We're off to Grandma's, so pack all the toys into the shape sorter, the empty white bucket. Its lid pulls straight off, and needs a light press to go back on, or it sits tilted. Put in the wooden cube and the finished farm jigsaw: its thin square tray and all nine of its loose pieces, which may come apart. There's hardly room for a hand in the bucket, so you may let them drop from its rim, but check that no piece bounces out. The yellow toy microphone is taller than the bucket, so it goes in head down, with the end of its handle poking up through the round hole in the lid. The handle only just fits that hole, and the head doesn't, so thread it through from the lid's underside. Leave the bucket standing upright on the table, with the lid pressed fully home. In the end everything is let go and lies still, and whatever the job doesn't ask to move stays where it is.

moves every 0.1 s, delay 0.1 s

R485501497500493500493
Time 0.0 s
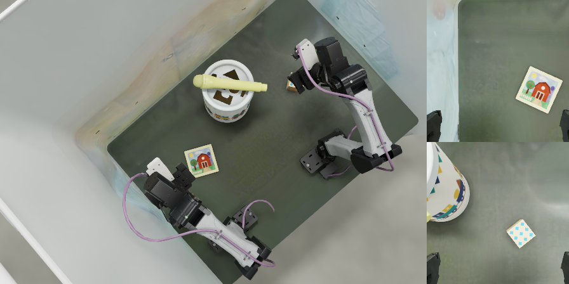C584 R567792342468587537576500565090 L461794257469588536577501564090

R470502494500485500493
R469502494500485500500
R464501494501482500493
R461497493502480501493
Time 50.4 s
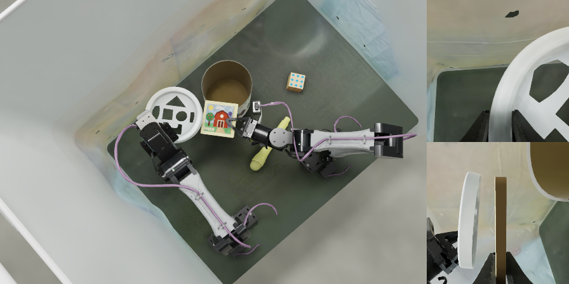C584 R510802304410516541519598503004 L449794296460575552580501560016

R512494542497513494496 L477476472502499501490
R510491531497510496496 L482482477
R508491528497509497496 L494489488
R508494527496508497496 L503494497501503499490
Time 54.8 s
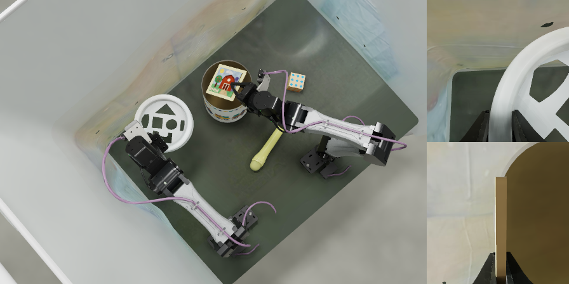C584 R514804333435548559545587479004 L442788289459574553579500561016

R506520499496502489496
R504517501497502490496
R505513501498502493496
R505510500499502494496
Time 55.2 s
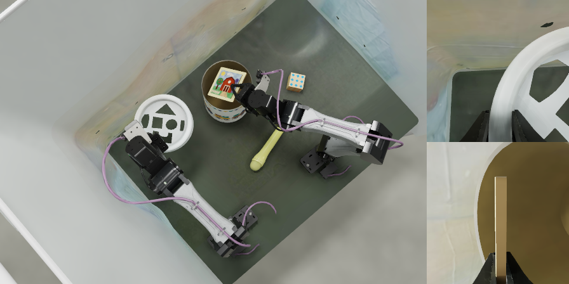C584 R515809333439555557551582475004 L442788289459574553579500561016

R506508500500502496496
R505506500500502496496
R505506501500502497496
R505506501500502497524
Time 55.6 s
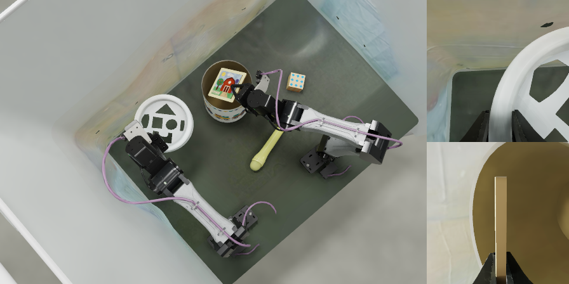C584 R515810333440557557553581475004 L442788289459574553579500561016

R504505500500502497524
R504505500500501497518
R504505501501501497500
R505506501501501496500
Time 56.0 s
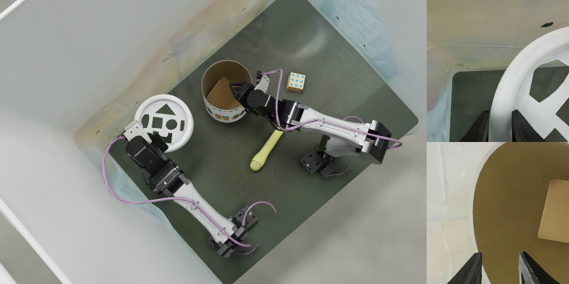C584 R515809333440557557552581474027 L442788289459574553579500561016

R504506500500501496500
R504506500501501496500
R504506500501501496500
R505507500500501496500
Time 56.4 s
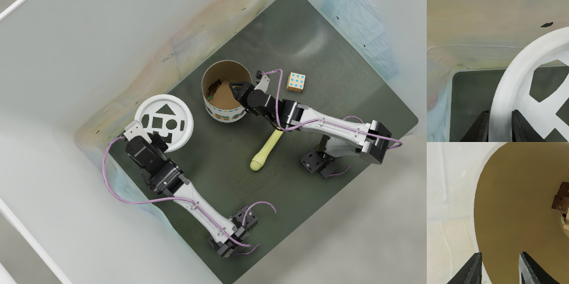C584 R515809333440556557552581474027 L442788289459574553579500561016

R505507500500501496500
R505507500500501496500
R505507500500501496500
R505507500500501496500
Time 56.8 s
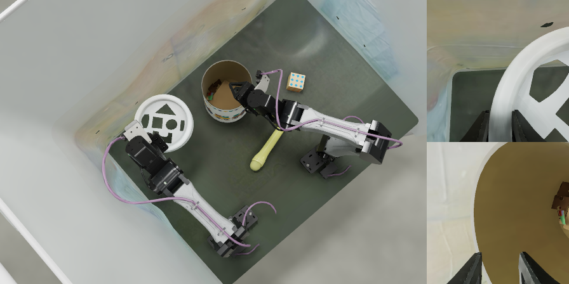C584 R515809333440557557552581474027 L442788289459574553579500561016

R504507501501501497500
R503505501501501497500
R503504500
R502505500
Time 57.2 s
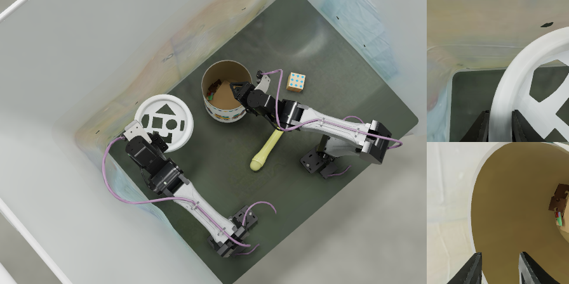C584 R515810333441557557553581474027 L442788289459574553579500561016

R501504500
R501504499
R501504499
R501504499
R501503499
R501504499
R501503499
R501504499
R501503499
R501504499
R501503499
R501503499
R501503499
R501503499
R503481499
R505459500500500497500
R519458504500499493509
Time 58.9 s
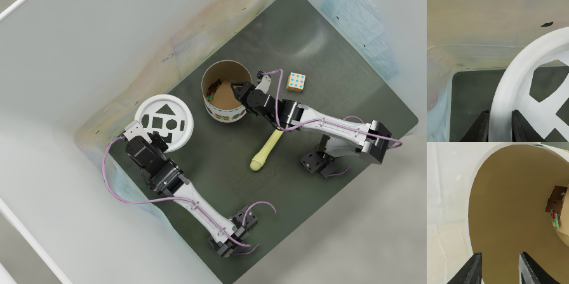C584 R516808333443559557555579473027 L442788289459574553579500561016

R533471507499498488509
R546499506497497481505
R552513505496496478508
R549513501496494479508
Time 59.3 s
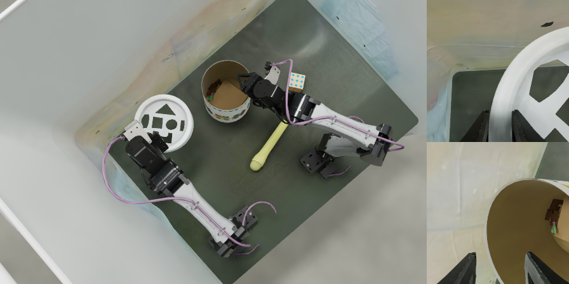C584 R524798337449563558561574473037 L442788289459574553579500561016

R544510499497494482505
R540515498497494483509
R537520499497494483509
R537524500498494483505
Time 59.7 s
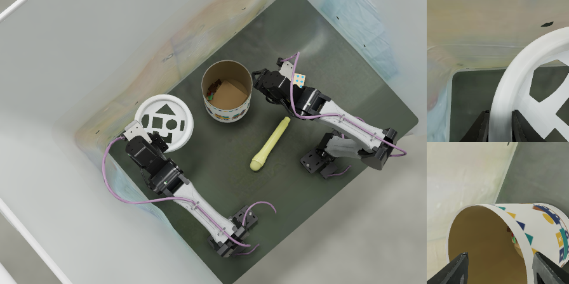C584 R537803339461574555575560472049 L442788289459574553579500561016

R537532500497495482509
R538536500497495482509
R537536501498495483505
R538533503498495483509
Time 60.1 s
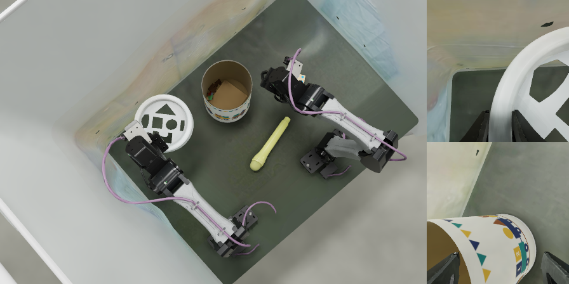C584 R548812341474581553585545473060 L442788289459574553579500561016

R538530505499495483509
R537527507499495483505
R538529506499495482508
R538529506500495482508
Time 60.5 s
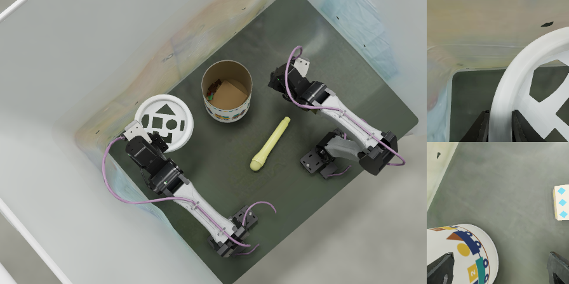C584 R559821343486586550592530474071 L442788289459574553579500561016

R537529506500496482500
R535529507500496483508
R532527508501496484508
R529526507501496486500
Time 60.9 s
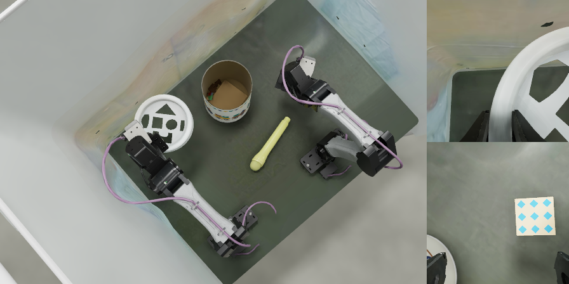C584 R570830345500588548596512477082 L442788289459574553579500561016

R524523506500497487500
R516521505501498491500
R511519504501498494500
R508518502501499496500
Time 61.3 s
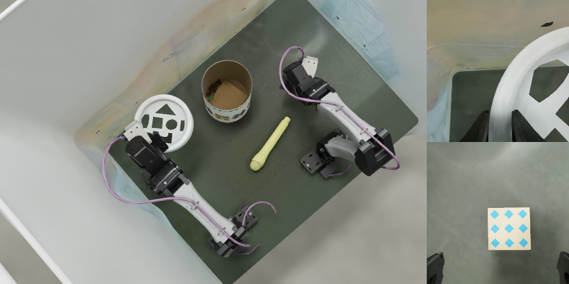C584 R576837346509588547598501480084 L442788289459574553579500561016

R507515502501500497500
R505513502
R506513502
R506513501500500498500
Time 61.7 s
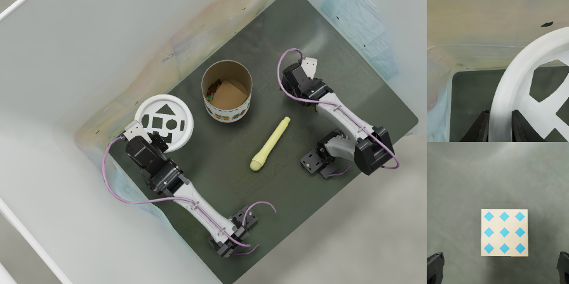C584 R577841346510587548598499481084 L442788289459574553579500561016

R506514501
R505511500
R505508500
R504506500
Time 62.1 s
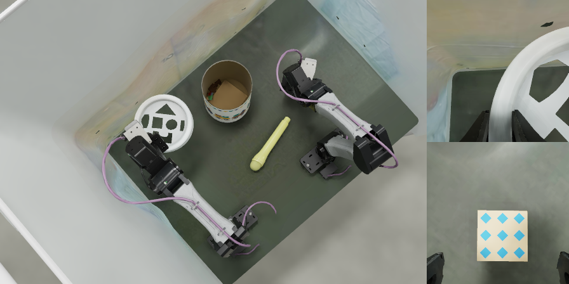C584 R578843347511587548598498481084 L442788289459574553579500561016

R504505499
R505506498
R505506498
R505506498
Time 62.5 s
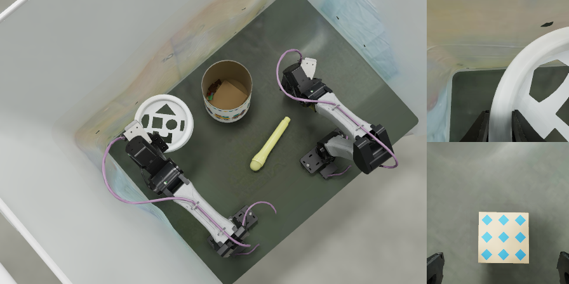C584 R578843347511587549598498482084 L442788289459574553579500561016

R505505498
R505505498
R505506498
R505506498
R505506498
R505506498
R505506498
R504504498
R503502499
hold
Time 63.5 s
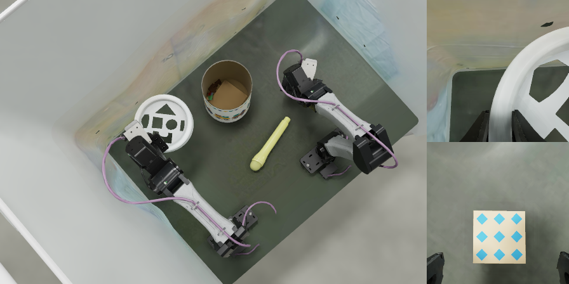C584 R579845347512587548598497481084 L442788289459574553579500561016

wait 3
R501513502
R501525505
R501533507
R498532511
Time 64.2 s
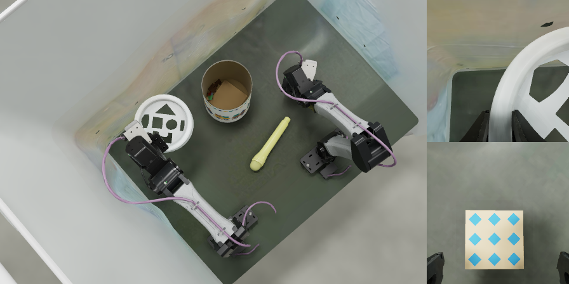C584 R580850346513588546598495480084 L442788289459574553579500561016

R495524514503500502500
R494520515504500503500
R494515512504500503500
R494512509503500503500
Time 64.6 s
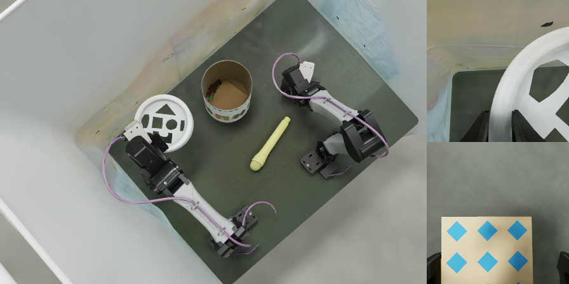C584 R581860348515588545598494480084 L442788289459574553579500561016

R494506507502499503460
R495502505502499502460
R496500503501499502472
R497501500500499501484
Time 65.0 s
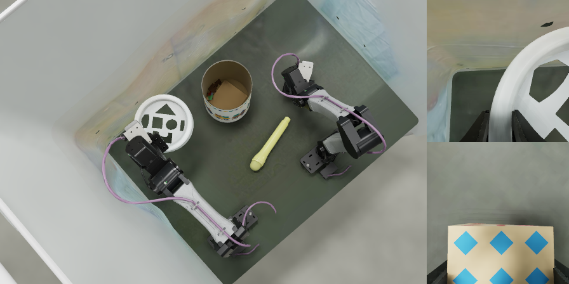C584 R581862350514587548598496480055 L442788289459574553579500561016

R497500501500499501484
R497501501500500501484
R497490501
R497480500
R497459501
R496438502
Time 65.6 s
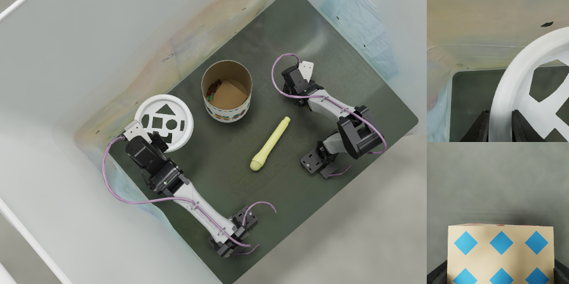C584 R581861349515587546598494480055 L442788289459574553579500561016

R496447503
R498468499
R503493492496500499490
R502500492496500499490
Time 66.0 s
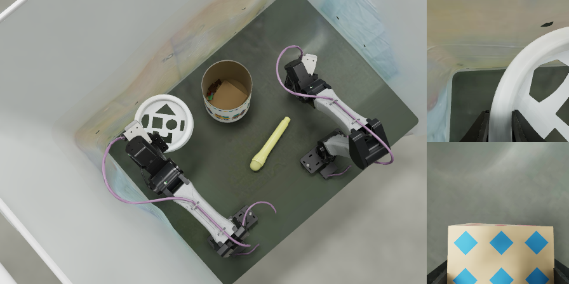C584 R579847352512586550598498480055 L442788289459574553579500561016

R499497497
R498496499
R498496500
R497496500
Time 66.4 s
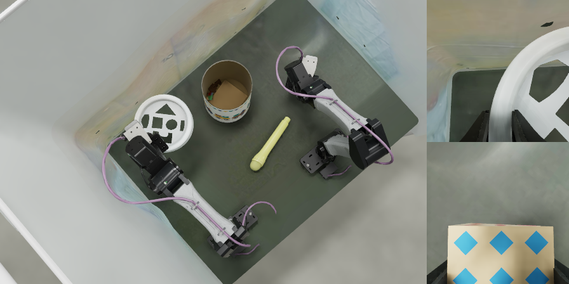C584 R580847350514587547598495480055 L442788289459574553579500561016

R497495500
R497495500
R497495500
R497495500
R497495501
R497495501
R497495501
R497495501
R496495501
R497495501
R497495501
R497495502
R496495501
R496495501
R497495501
R497495502
R497495502
R482477499501493503490
R468459497501486503490
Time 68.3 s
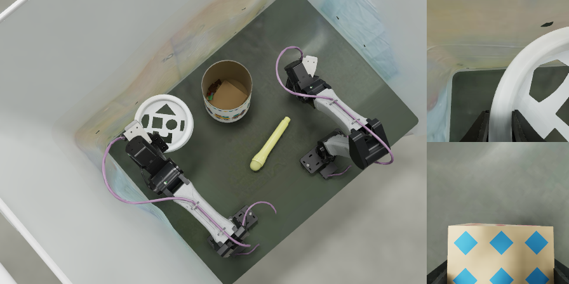C584 R581847350514587547598495480055 L442788289459574553579500561016

R454443496502481504490
R447436495502478505490
R450440491499479504490
R453445488497480502490
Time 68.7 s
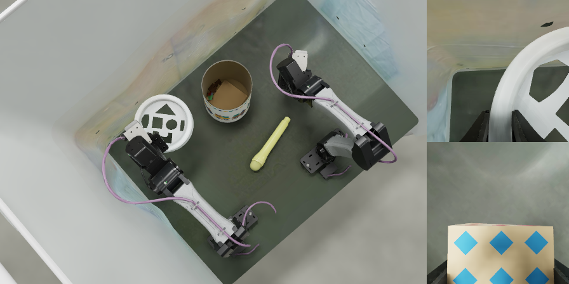C584 R567831351502586552600499497055 L442788289459574553579500561016

R455448488495480500490
R455451489494479499490
R454453488494478499490
R451455486495477499490
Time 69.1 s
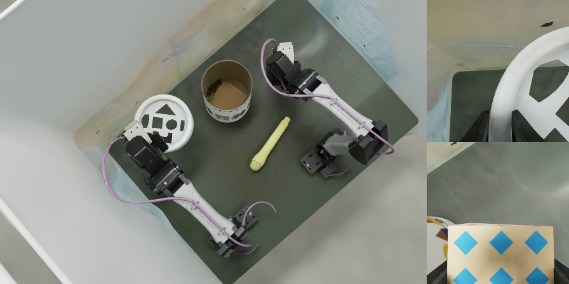C584 R551813351490585551599501517055 L442788289459574553579500561016

R452468483495477498490
R454480482496479497490
R458489482496481497490
R471494486497486498490
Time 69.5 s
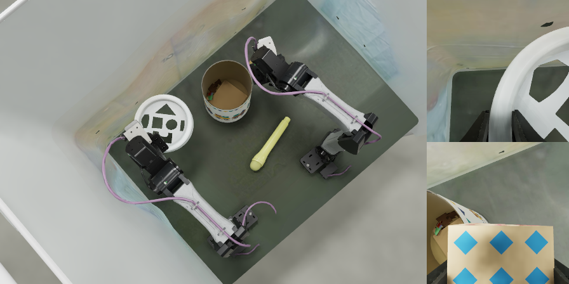C584 R536802348481586547593500537055 L442788289459574553579500561016

R468495487498487499490
R464496486499487499490
R453496485500485500490
R464498488500488501490
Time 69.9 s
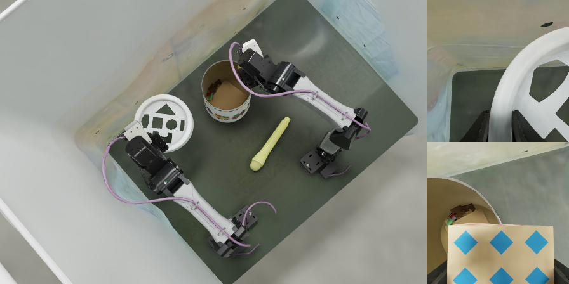C584 R526801345478588543587498548055 L442788289459574553579500561016

R466500488500489501490
R463500489500489501490
R454500488501487502490
R461513490500489501490
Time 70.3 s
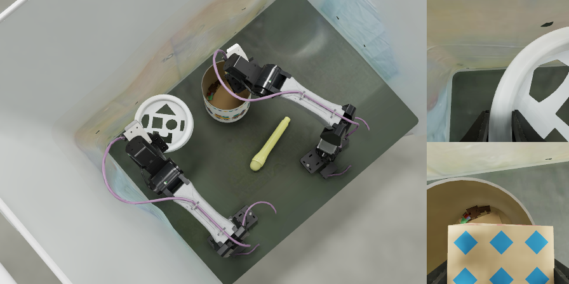C584 R515803343475588541582496557055 L442788289459574553579500561016

R474524494500492501490
R483530499500496503490
R486535501500497503490
R485528502500498505490
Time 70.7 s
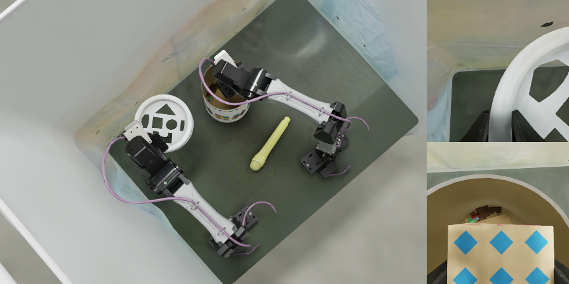C584 R510813341476589539578493563055 L442788289459574553579500561016

R484518503501498507490
R483511504502498508490
R486505502501498507490
R487503501501498507490
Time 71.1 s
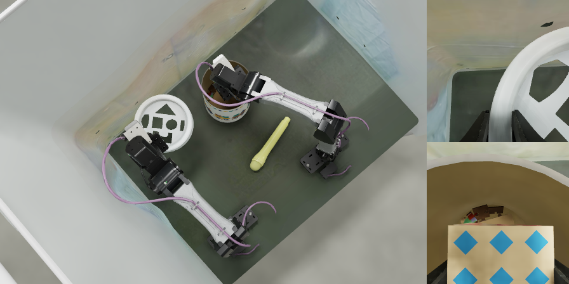C584 R508822341476589539577493563055 L442788289459574553579500561016

R488503501501498506490
R490505499500498505490
R491504499500498505490
R491504499500498505490
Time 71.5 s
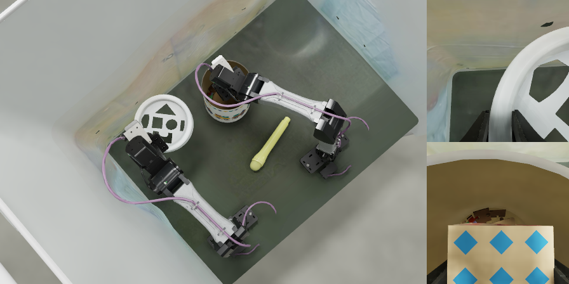C584 R507825342475588539577494563055 L442788289459574553579500561016

R491504499500498505490
R490504499500498504490
R490500499500498505490
R491498499500498504490
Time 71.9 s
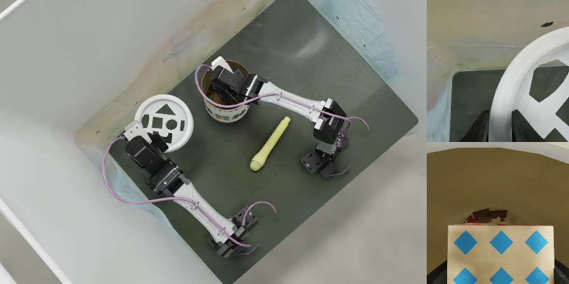C584 R507828342474588539577494564055 L442788289459574553579500561016

R493499498499499504490
R493498498499499503516
R493499498499499503516
R493498498499498503513
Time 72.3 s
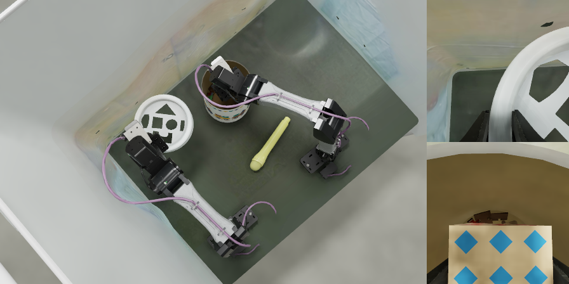C584 R506828342473588540577494564063 L442788289459574553579500561016

R494499498499499503500
R494499497499499503500
R494499497499499503500
R495499497498499502500
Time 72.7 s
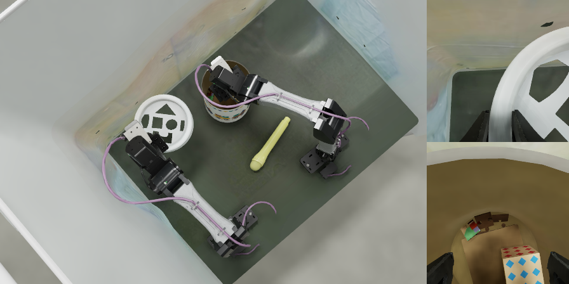C584 R506828343473587540577495564069 L442788289459574553579500561016

R496500497498499502500
R496500497498499502500
R496500497498499502500
R496500497498499502500
R496500497498499502500
R496499497
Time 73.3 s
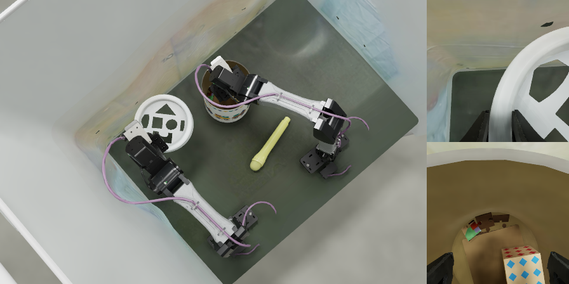C584 R506828342472587540577495564069 L442788289459574553579500561016

R496499498
R497499499
R497499499
R498499500
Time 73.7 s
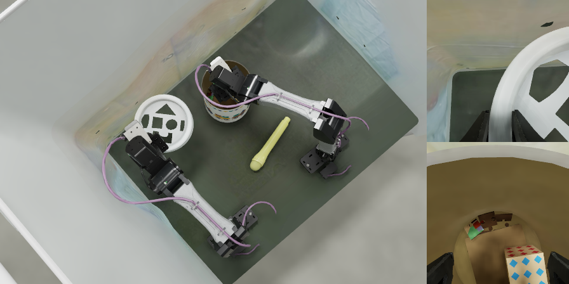C584 R505828342471588539576497564069 L442788289459574553579500561016

R498499500
R498499500
R498499500
R498499500
R498499500
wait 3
R501476497
R504453494
R510436491499502501500
R519434487497504499500
R536460480491510496500
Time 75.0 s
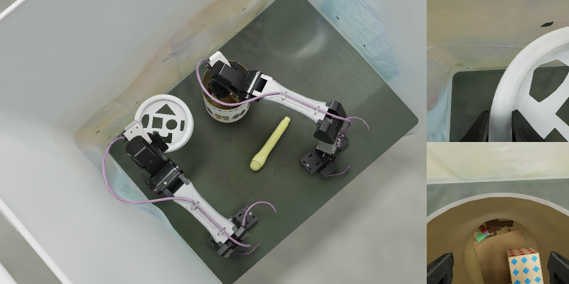C584 R504813342468586540577499564069 L442788289459574553579500561016

R548482475486516495500
R556498472482520495500
R557501473482522496500
R557500473482523498500
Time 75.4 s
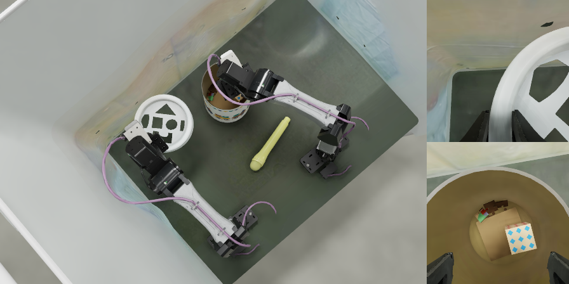C584 R513806337474590535584504553069 L442788289459574553579500561016

R557500474482524499500
R542500480487518499500
R540502479487518499495
R541505478486518498495
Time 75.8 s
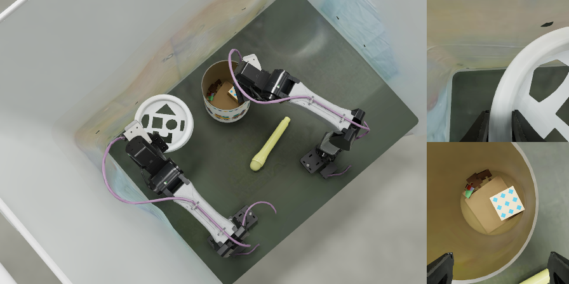C584 R526806331479594526593511534069 L442788289459574553579500561016

R537506481488515497500
R540506480488516498500
R541509478488517499500
R539511479489516498500
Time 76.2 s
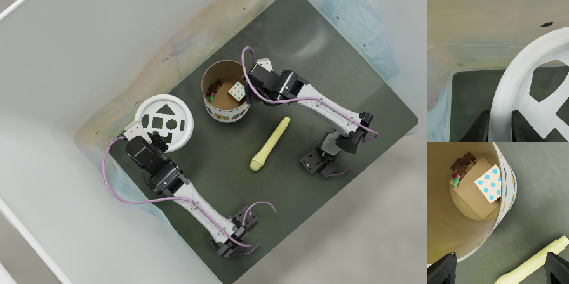C584 R536808327483597519597513518065 L442788289459574553579500561016

R537514480489516498500
R535519481488516499500
R534522482488515498500
R531525484489516499495
